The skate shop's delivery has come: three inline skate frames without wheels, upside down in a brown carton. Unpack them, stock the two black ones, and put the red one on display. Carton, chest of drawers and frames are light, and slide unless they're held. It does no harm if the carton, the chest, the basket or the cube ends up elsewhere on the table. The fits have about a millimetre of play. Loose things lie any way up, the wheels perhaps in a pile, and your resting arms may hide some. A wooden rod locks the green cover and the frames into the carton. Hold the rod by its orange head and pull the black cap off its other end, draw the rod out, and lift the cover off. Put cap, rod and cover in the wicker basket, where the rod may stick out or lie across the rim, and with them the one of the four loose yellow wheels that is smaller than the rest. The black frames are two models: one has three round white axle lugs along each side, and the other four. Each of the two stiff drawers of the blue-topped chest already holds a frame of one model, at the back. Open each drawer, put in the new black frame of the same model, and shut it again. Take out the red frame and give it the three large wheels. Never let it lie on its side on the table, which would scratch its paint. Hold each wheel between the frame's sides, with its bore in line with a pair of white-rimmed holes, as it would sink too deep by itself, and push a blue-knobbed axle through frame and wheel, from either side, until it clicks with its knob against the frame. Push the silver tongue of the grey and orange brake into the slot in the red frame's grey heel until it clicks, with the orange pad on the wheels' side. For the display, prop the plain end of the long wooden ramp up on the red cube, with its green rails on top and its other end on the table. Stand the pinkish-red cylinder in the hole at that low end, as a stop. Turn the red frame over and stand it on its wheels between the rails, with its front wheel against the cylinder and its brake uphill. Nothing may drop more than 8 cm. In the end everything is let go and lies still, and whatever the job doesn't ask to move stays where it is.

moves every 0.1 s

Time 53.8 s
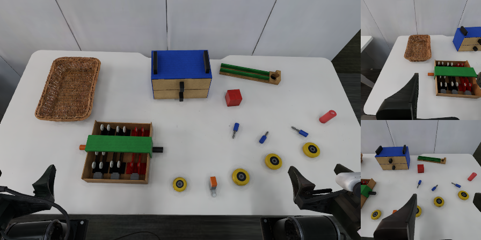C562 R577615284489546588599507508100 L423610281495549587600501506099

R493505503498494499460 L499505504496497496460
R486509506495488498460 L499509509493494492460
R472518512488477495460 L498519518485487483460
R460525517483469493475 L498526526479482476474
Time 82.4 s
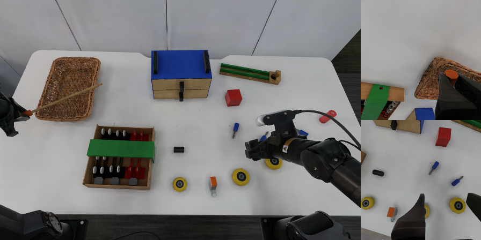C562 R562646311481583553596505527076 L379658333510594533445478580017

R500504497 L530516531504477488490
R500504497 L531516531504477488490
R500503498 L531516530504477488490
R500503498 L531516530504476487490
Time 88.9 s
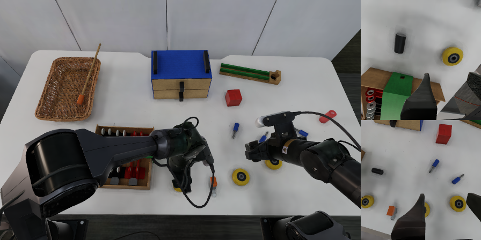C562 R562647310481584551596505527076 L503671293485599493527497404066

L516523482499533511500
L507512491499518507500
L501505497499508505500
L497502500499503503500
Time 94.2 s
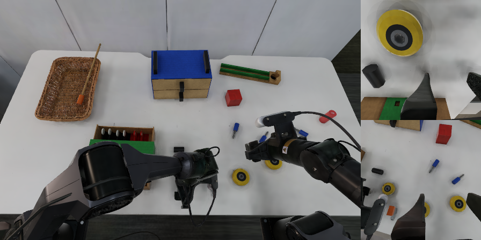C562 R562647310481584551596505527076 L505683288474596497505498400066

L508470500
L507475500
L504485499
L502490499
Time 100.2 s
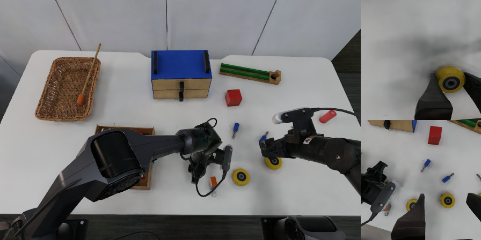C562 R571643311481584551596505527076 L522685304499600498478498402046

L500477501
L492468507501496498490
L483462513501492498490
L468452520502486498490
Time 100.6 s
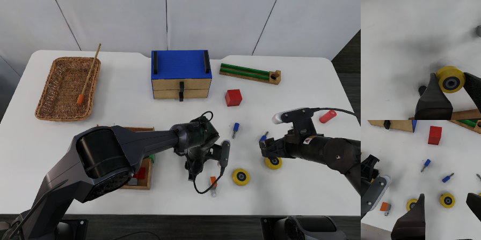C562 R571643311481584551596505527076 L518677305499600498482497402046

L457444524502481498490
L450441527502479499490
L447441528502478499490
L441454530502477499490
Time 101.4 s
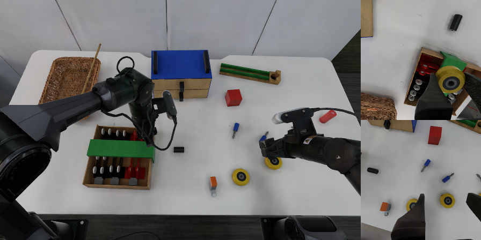C562 R571643311481584551596505527076 L476655324499600498537498407046

L429493538504472499490
L430492539505472499490
L430492540505472499490
L429492540505472499490
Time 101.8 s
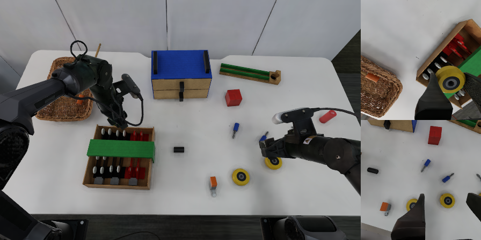C562 R571643311481584551596505527076 L450655335500600499565499424046

L429492541505472499490
L429494541505472499490
L429496540504472499490
L432508537503473499490
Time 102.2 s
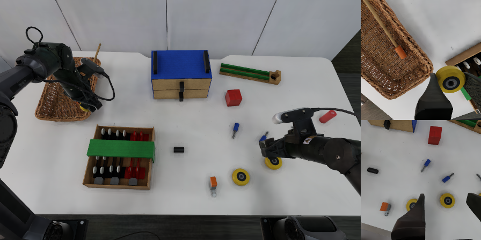C562 R571643311481584551596505527076 L424655347499600503586502448046

L436518535503474499490
L441531533503475499490
L443538533503476499490
L449536533504479499490
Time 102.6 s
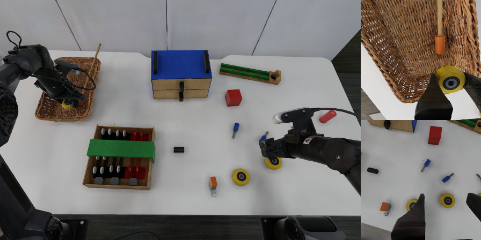C562 R571643311481584551596505527076 L403668355499600501597501474046

L455531531505481500490
L471521523505488500490
L485513517505493500490
L494507513504497500490
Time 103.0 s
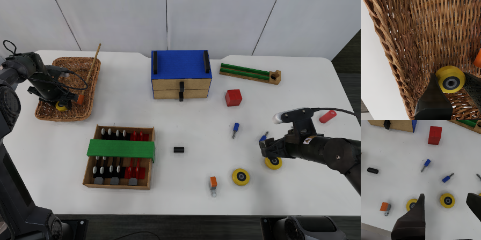C562 R571643311481584551596505527076 L393678358499600502599502487046

L498504512504498500490
L500500511504499500490
L501496510504499500490
L501495510504499500490
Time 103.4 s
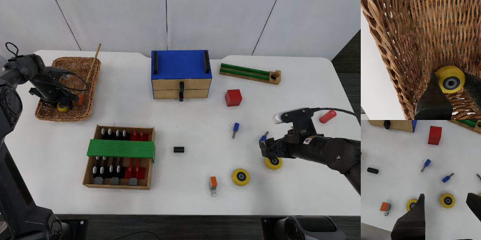C562 R571643311481584551596505527076 L393680359499600502599501487046

L501495510504499500490
L501495510504499500490
L501495510504499500490
L500495508503499501490
L500496505
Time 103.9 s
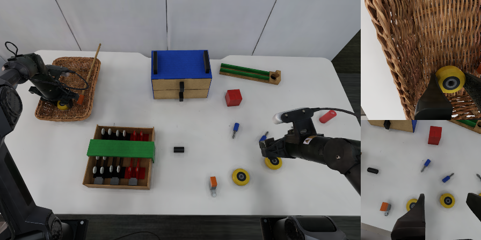C562 R571643311481584551596505527076 L392679361499600505599502489046

L500498502
hold
hold
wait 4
L499499500500501500514
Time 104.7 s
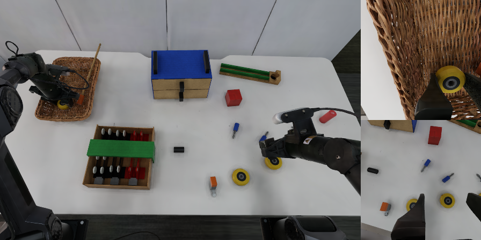C562 R571643311481584551596505527076 L393679361498600505599502489047

L499499500500500500513
L499499500500500500510
hold
hold
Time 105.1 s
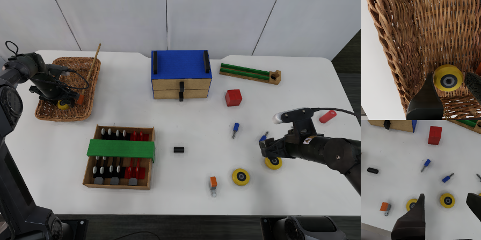C562 R571643311481584551596505527076 L393678361498600505599502489058

hold
L500492499
L501485498
L501475498
L500468497
L511474493500504498495
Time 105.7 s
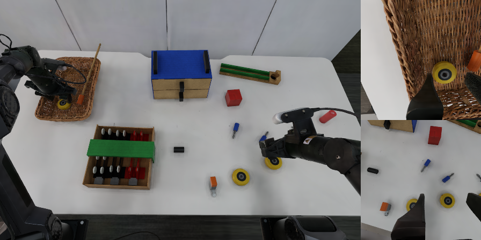C562 R571643311481584551596505527076 L393671362498600507599503489057

L522482488500509497495
L544489478501517495500
L564492471502524493500
L576491469504528492500
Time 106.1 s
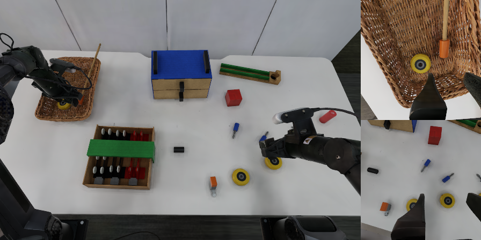C562 R571643311481584551596505527076 L407666355504600507595498470054

L579490470506529492500
L578489470506529491500
L578489469506529491500
L577488468505529491500
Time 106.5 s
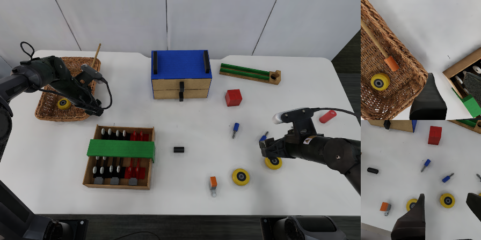C562 R571643311481584551596505527076 L434661346516598510579493439054

L577488467505529491500
L577488466505529491500
L577488466505529491500
L576494466505528491500
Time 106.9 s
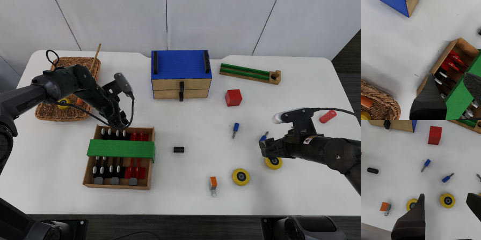C562 R571643311481584551596505527076 L457657337527596509557492418054

L574499466505528492500
L569517468504526492500
L566531469504524493500
L562544471503523493500
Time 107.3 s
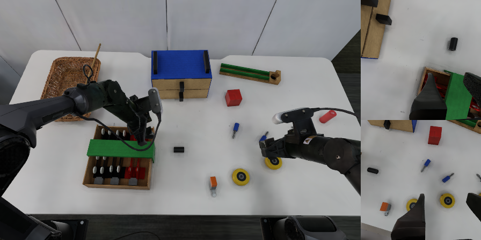C562 R571643311481584551596505527076 L485661326539592505524495403054

L560551471503522494500
L547543476502518495500
L535534481501513496500
L519520489500507498500
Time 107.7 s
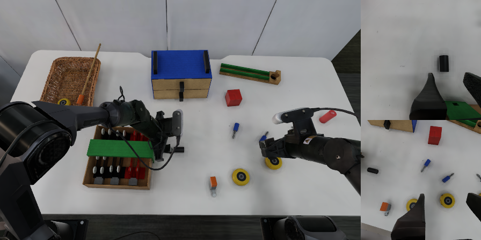C562 R571643311481584551596505527076 L501673319544590499503498400054

L509510495
L503504498
L501503499
L501503499
L501503499
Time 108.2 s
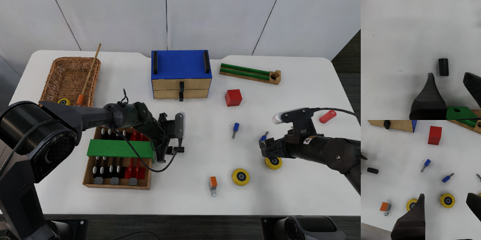C562 R571643311481584551596505527076 L502674319545589499502498400054

L501503499
L500503499
L500502499
hold
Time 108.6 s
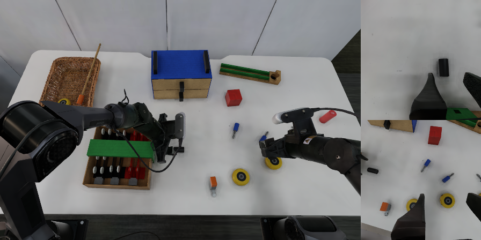C562 R571643311481584551596505527076 L502675319545589499502497400054

hold
hold
L503505498500499500489
L506509497500499500489
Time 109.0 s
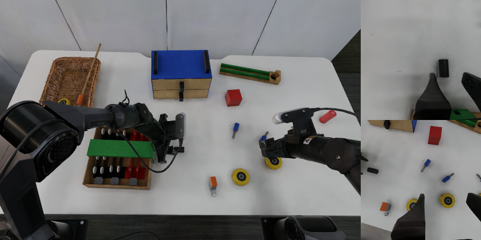C562 R571643311481584551596505527076 L503676318545589499502497400046

L508513497500499500495
L508514497
L507513499
L506510500
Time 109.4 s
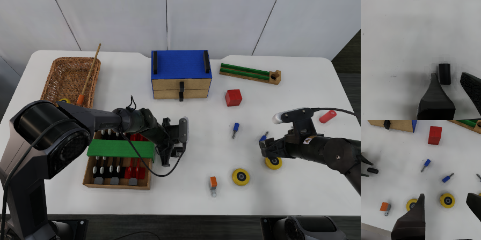C562 R571643311481584551596505527076 L505680317545589499503497400043

L506508500
L504505501
L504505501
L504505501
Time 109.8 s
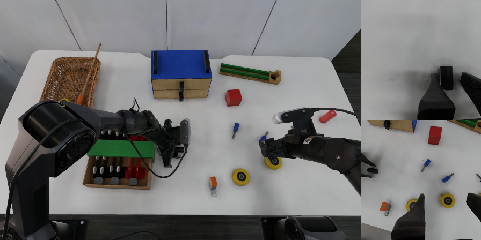C562 R571643311481584551596505527076 L506683317545589499503497400043

L505505501
L503503501
L502501501
hold
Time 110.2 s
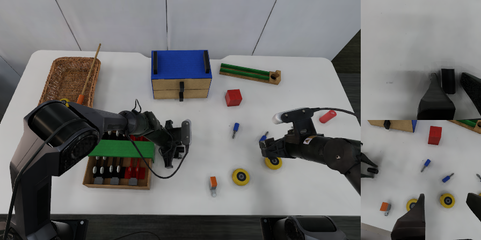C562 R571643311481584551596505527076 L507684318545589499503497400043

hold
L501500501500499500460
L501500500500499500460
L501500500500499500473
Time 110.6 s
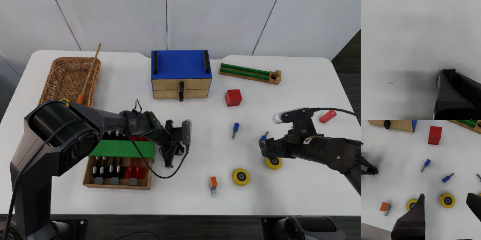C562 R571643311481584551596505527076 L507684318545589500503498400019

L500500500500500500482
L500500500500500500482
L500500500500500500482
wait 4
L499494500
L499489500
L499482500
